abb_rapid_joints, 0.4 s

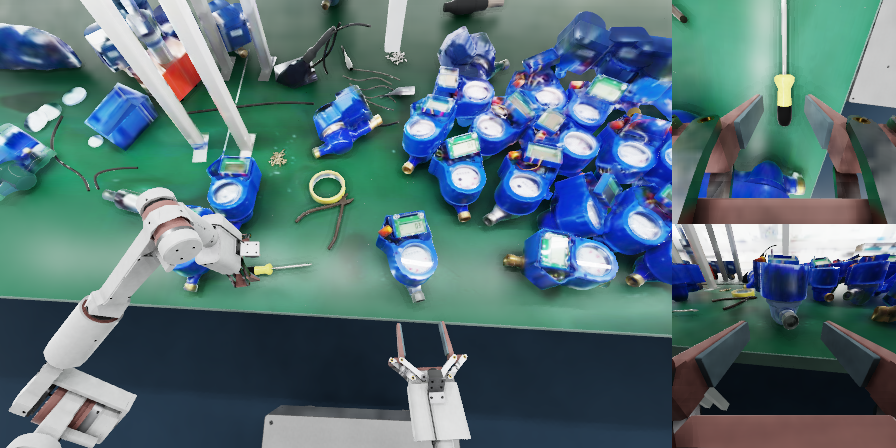R joints 92 -85 -129 -115 -44 51 46, 508 -110 53, 97 7 -22, 8 -100 0, 76. L joints -134 -78 133 -93 -44 111 33, 621 243 43, 2 -10 -99, -99 -12 -1, 47. Torso joints 422. Base. Camera 443 22 705, 39 6 -92, 3 -100 -5
T_ROB_R: MoveAbsJ [92.3,-84.9,-129.4,-114.6,-43.5,51.2,45.6], vmax, fine, tool0;
T_ROB_R: g_MoveTo 76.3;
T_ROB_L: MoveAbsJ [-133.8,-78.2,133.4,-93.0,-43.6,110.9,32.5], vmax, fine, tool0;
T_ROB_L: g_MoveTo 47.0;
Set_torso [421.8];
Set_base [0.0,0.0,0.0];

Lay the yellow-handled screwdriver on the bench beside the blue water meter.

T_ROB_R: g_MoveTo 78.2;
T_ROB_L: MoveAbsJ [-132.2,-77.8,133.9,-92.3,-42.6,108.8,33.5], vmax, fine, tool0;
T_ROB_L: g_MoveTo 3.9;
